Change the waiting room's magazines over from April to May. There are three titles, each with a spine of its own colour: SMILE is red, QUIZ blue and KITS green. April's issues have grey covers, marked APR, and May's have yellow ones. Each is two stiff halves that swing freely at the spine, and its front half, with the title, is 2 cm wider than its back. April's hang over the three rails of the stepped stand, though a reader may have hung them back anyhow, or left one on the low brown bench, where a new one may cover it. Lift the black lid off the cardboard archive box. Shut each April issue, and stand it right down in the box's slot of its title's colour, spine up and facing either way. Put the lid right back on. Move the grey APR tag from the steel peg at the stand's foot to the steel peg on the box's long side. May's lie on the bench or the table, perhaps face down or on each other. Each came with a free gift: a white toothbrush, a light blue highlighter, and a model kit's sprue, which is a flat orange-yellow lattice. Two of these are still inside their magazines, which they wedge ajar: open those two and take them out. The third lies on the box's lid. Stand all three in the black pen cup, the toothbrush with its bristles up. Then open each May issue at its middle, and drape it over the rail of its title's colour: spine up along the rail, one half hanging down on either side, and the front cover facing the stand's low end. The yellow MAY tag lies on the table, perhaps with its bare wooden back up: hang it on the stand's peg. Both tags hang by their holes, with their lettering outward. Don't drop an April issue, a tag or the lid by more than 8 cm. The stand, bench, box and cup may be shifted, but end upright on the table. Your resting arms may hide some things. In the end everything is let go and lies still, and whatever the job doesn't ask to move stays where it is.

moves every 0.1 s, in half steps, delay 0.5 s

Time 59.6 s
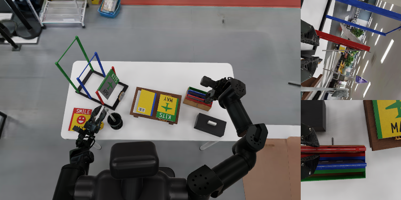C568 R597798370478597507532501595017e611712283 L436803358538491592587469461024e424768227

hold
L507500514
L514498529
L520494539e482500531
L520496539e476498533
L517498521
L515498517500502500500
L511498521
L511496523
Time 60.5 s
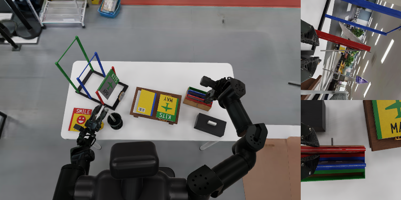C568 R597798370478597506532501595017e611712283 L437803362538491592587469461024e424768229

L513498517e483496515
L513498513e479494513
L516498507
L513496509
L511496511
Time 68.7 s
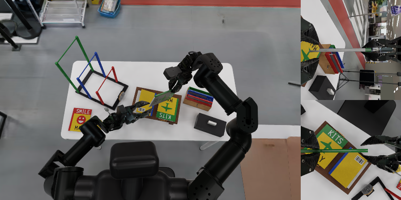C568 R538753364472594484450500586007e598692299 L511770348583523550551500414030e400758251

hold
hold
hold
R531488510500512494493
R563476520501524486493
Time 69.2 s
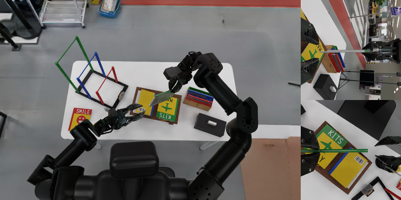C568 R538753364472594484450500586007e598692299 L502768344583523550552500414030e393754245

R596474532503536480493
R612480537503542476493
R622494538502546474493
R620504540503546476493
R620516538503546476493
R620522538501546476493
R614534535501544476493
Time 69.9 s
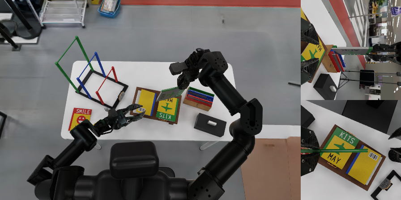C568 R553750369480597489468503595007e600689298 L502768343583523550552500414030e393754245

R608544535501542476493
R585556523499532482493e466512526
R563564516499524488493e468518524
R540560508499514492493
R516560501498506496493
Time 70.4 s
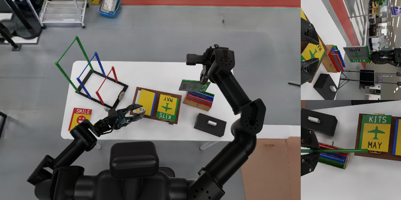C568 R584753380499600497510503599007e599687298 L502768343583523550552500414030e393754245

R500538498
R498514496
hold
hold
R496498496502500502493
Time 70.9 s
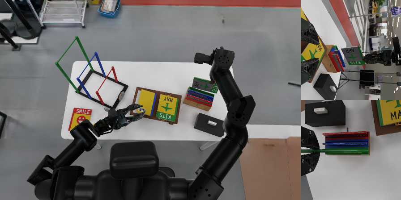C568 R601766385510599497532500595007e593691303 L502768343583523550552500414030e393754245

R492496494
R492500498
R494506502
R496512502
R494514500
R490512501
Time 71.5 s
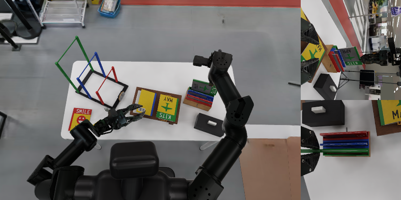C568 R600770384510599496532501595007e593693303 L502768343583523550552500414030e393754245

R488508503
R486508505
R486508505
R490508501
R496512498502500504493
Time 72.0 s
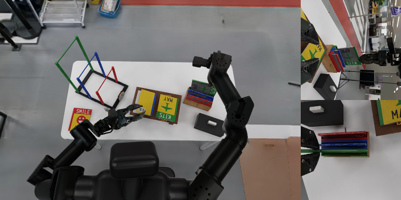C568 R599771384510599497532500595007e593694303 L502768343583523550552500414030e393754245

R502516496501500508493
R508516495501500508493
R506518494502500506493
R504514494
R502514496500500504493
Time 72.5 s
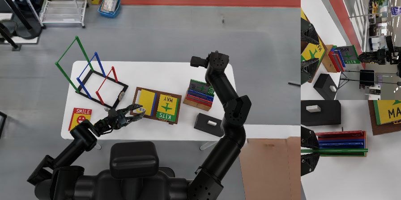C568 R597773385510599497532499595007e592694303 L502768343583523550552500414030e393754245

R502516496500500506493
R506518492500500506493
R507520490500500506493
R505518490
R502518492
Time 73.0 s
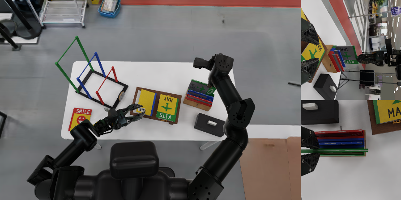C568 R598775385505600499532499595007e595696301 L502768343583523550552500414030e393754245

R502520492500500504493
R500522492
R500500500500500500493
R500500500
hold
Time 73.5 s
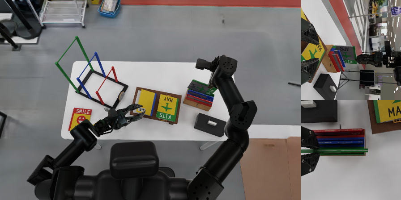C568 R600777385501600501532499595007e597697300 L502768343583523550552500414030e393754245

hold
hold
R500482498
R500462498
R500450500
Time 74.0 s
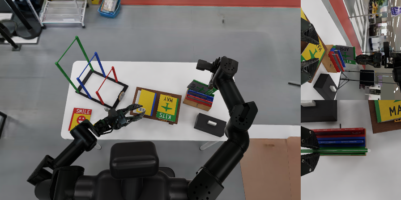C568 R601779384500600502532498595007e597697300 L502768343583523550552500414030e393754245

R500448502
R498458500497500490493
R492468498491500479493
R484484501493498486493
R492494503
R506498500
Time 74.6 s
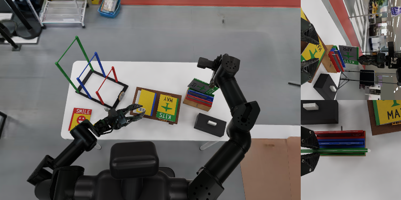C568 R601772384500600501532499595007e598695300 L502768343583523550552500414030e393754245

R504498500
R504498500
R502498500
hold
R502498500
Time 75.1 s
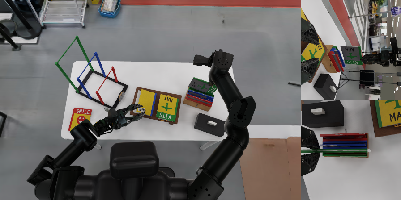C568 R599767384509600497532500595007e594692302 L502768343583523550552500414030e393754245

R502498500
R502498502
R502498502
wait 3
R500468502498500496493
R500438502497500492493
R501466508495500482493
R505510508494500472493
R500546502493500482493
R498558498496500494493
R504538494
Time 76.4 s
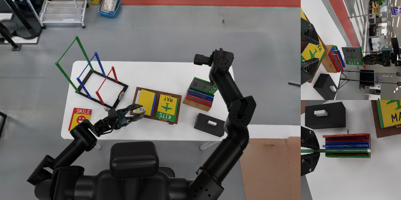C568 R600764383511599495532501595007e593691303 L502768343583523550552500414030e393754245

R498516494
hold
hold
hold
R498508500
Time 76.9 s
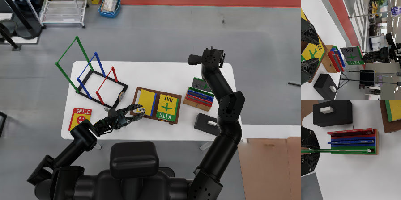C568 R601767385525597492532499595007e586692307 L502768343583523550552500414030e393754245

R498514502
R498516502
R496516502
R498516502498502502493
R498516502
R498512500
R492510501
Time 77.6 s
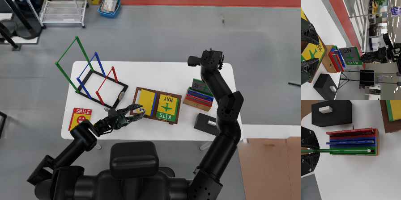C568 R601770385525596492532500595007e586693307 L502768343583523550552500414030e393754245

R488508503
R486510505
R488510503
R490506501
R494508500502500502493
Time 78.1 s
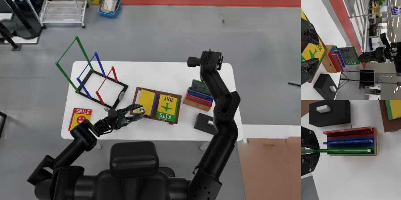C568 R600773385525596491533501594007e584695308 L502768343583523550552500414030e393754245

R498512500502498506493
R502516498501498508493
R502516496501500508493
R500512496
R500510496500500506493
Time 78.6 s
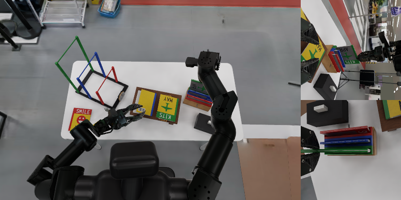C568 R599774386525596491533500594007e582697309 L502768343583523550552500414030e393754245

R502512498502500506493
R502514496502500506493
R502516496502500506493
R502512498
R502510498
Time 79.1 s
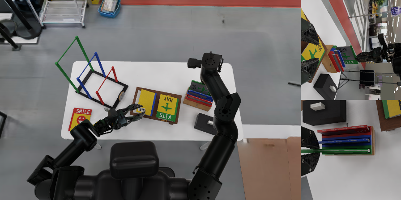C568 R600777386520598493533500594007e585697307 L502768343583523550552500414030e393754245

R502512498500500504493
R504516496
R504516496502500504493
R502510498
R502504498
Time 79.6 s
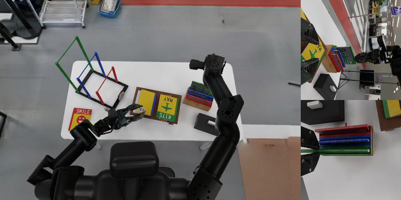C568 R601780385517598494533500594007e587699306 L502768343583523550552500414030e393754245

hold
hold
hold
R498520500
R498536500
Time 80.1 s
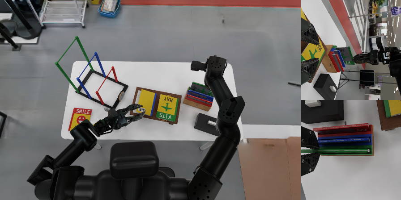C568 R602783385515599495533500594007e588700305 L502768343583523550552500414030e393754245

R498546498
R498546498
R500544498
R498542498
R498532498
R498524498
R500512500
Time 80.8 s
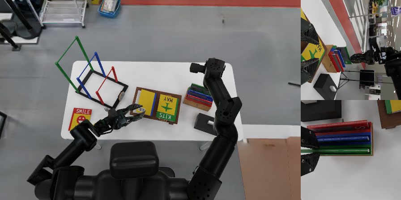C568 R602789385514599495533500594007e586703306 L502768343583523550552500414030e393754245

R500506498
R498500500500500500514
R498500500500500500511
R500500500500500500509
hold
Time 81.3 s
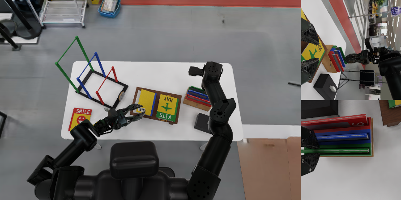C568 R602797385514599495533500594007e583708307 L502768343583523550552500414030e393754245

hold
hold
hold
hold
hold
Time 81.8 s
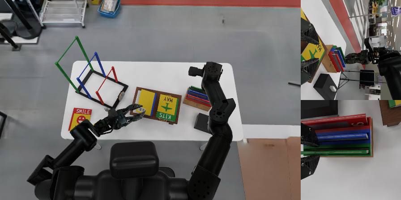C568 R602798385514599495533500594016e583708307 L502768343583523550552500414030e392753245

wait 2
R496470500 L464498506496496502500
R494438500500498500500 L427494511492492505500
R501428482504476494512 L392494521489486511509
R507438456507458490512 L380494525485484511509
R508464434505448488521 L372498526485482513513
R504482432505444488516 L372502526485480513509
R503498428505444488523 L374510526483480515512
R507504426505446488516 L372516526481480515508
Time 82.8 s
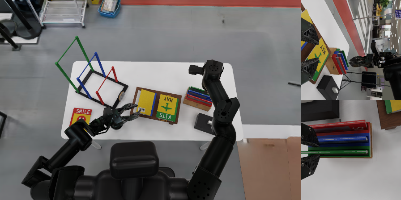C568 R601791384515599495530500595018e588704304 L493767344581528552554497416031e388749243

R507512426505446488523 L372524530479478515512e484474497
R507516426505446488516 L374530530479476517509e490482505
R507520424505446488520 L382532529479476517514
R507522424505446488513 L382536531477474517511
R507526424505448488508 L384542531477474517515
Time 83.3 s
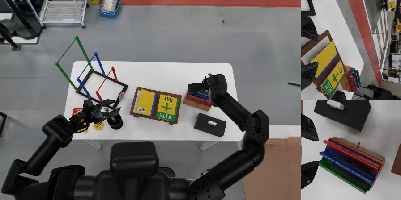C568 R603784369525596511483493598046e612695284 L462769349569545557567491426047e377737239

R507530424505448488500 L388546531477474517511
R507538424503448488500 L396560526473474516508
R507546422503448488500 L402566526473474516500
R507550424503452490500 L414576527473474516500
R506552428500458492500 L424586527471474516500
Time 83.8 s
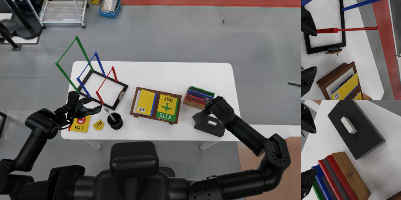C568 R606788352526592530436493576073e624695261 L432779355548566558583488445065e374731243

R505534454498478496500e500490470 L444598525471474516500
R501516478e500490496 L458602525473474516500
L483594517477480513500
R496500500 L493582514481484511500e546510563
R496500502 L501546508490492505500e522498537
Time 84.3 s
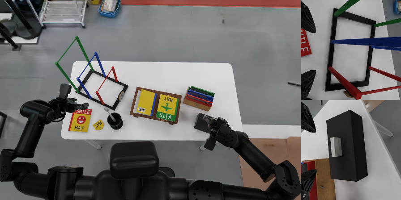C568 R608797335518587547407499537074e628697239 L405797361523585548595492470075e376731256

L502514502
hold
hold
hold
hold
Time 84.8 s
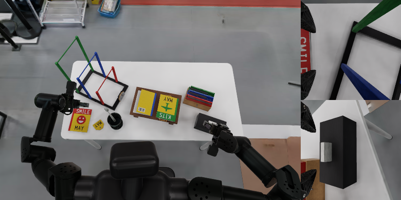C568 R609800331516587547405500532074e628696236 L396819365504595532599500490075e388738273

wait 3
L500506500
L500512500
L500514500
L502516498498498500500
L504516498
L502512500e496490506
L500514500e494488506
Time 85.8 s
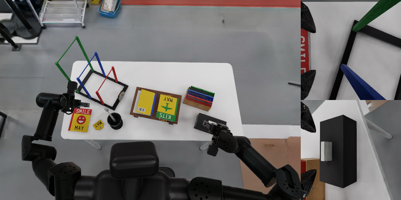C568 R608800331516587547405500532074e628696236 L396821366503595532599500490075e388737274

L492516498
L500514498
L500512500
L502514500498498500500
L502514500
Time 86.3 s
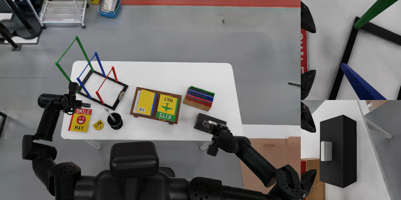C568 R608800331516587547405500532074e628696236 L397824366503595531600499491075e389737275

L502514500
L502514500
L502514498
L504512498
L502512498e496494502
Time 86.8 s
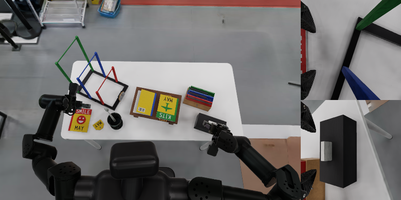C568 R608800331516587547405500532074e628696236 L396827366503595530600500492075e389737276

L502512496e496494502
L494508498
L498508500
L500510498
L500500500
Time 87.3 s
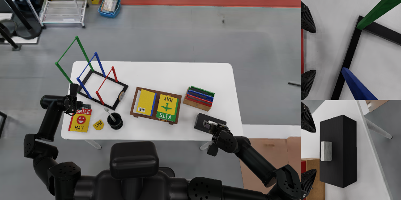C568 R608800331516587547405500532074e628696236 L397830366503595531600500492075e390738276

L500500500
hold
hold
hold
L502498498
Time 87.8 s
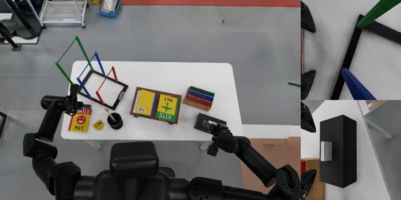C568 R608800331516587547405500532074e628696236 L396831366503595531600500492076e390737276

hold
hold
hold
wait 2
L499500490502500500500
L497500480
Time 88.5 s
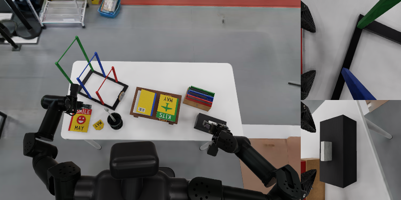C568 R608800331516587547405500532074e628696236 L396831366502595530600500492076e389737276

L496500472
L496500470
L496502468
L496502466
L496500466
L494500466
L494502468
L496502470
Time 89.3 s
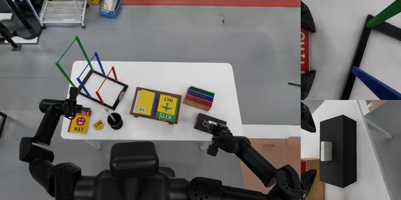C568 R608800331516587547405500532074e628696236 L396831360502595531600500492076e386737271

L497502478
L497500484
L497500486
L497500484
L497500486
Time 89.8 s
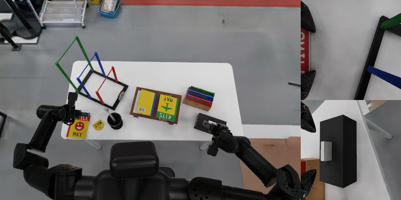C568 R608800331516587547405500532074e628696236 L395831352502595531600500492076e382737263

L497500490
L498496494
L498490498
L498492500
L498496504
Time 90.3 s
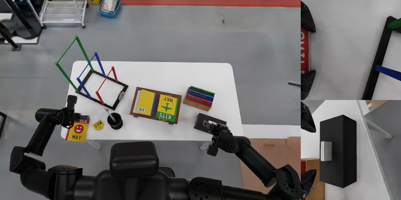C568 R608800331516587547405500532074e628696236 L395831348502595531600500492076e380736259

hold
hold
hold
hold
L500496502
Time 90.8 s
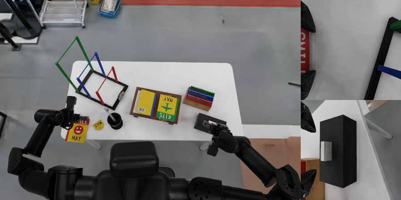C568 R608800331516587547405500532074e628696236 L395830346502595531600500492076e379736258

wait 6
R501520510
R505540520502502500500
R509548517
R509546509
R508538504
R506532500
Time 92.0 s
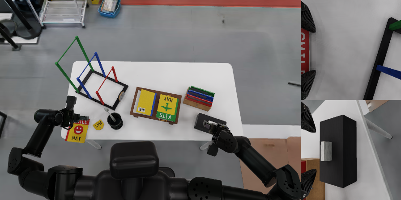C568 R608800332516587547405500532074e628696237 L395830346502595531600500492076e379736257

R504518498
R504506498
R504500500500500498463
R504500500500500498463
R502500500500500500470
